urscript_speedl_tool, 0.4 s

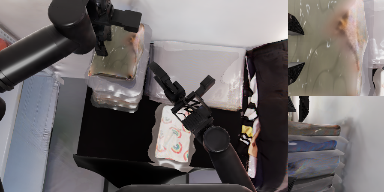R 25 763 295, -61 18 77, 22 97 -6, 103. L -134 717 356, 0 100 0, -18 0 -98, 50. Camera 1044, 0 97 24, 100 0 0

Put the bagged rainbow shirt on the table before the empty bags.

speedl(in_tool([-0.008, -0.024, 0.024, 0.02, -0.01, 0.00]), a=5) # right
rq_move(0) # right
speedl(in_tool([0.000, 0.000, 0.000, 0.00, 0.00, 0.00]), a=5) # left
rq_move(132) # left
